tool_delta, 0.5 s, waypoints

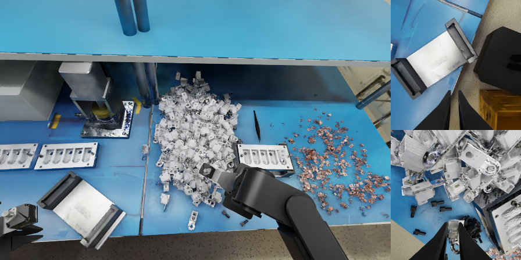R 148 477 107, 10 97 24, 42 -26 87, 15. L -273 420 1, 31 94 14, 41 0 -91, 10. Camera 553, 7 86 51, 100 -8 0

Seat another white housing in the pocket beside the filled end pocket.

R500497498500501597485 L500500500500500500499
